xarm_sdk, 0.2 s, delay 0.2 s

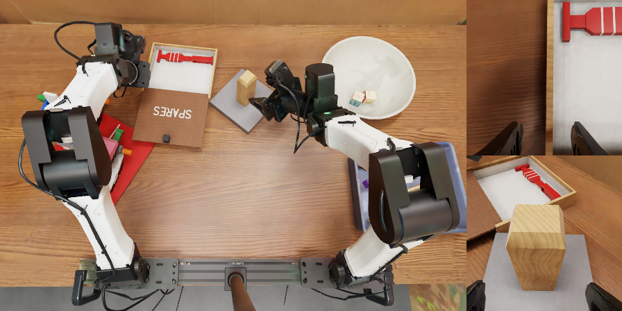R 450 -59 121, 54 67 -50, 77 -64 -3, 70. L 535 280 69, 50 -5 -86, -11 -99 -1, 30. Camera 55 23 816, 30 -1 -95, 0 -100 1
right.set_servo_cartesian([449.8, -58.7, 120.6, -176.8, -59.8, 47.4])
right.set_gripper_position(612)
left.set_servo_cartesian([535.3, 280.4, 68.9, -179.6, -30.5, -6.7])
left.set_gripper_position(264)

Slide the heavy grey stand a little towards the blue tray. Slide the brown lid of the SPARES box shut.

right.set_servo_cartesian([464.0, -44.2, 112.3, -177.9, -60.0, 48.2])
right.set_gripper_position(605)
left.set_servo_cartesian([544.2, 278.4, 52.7, -179.7, -30.4, -6.4])
left.set_gripper_position(262)
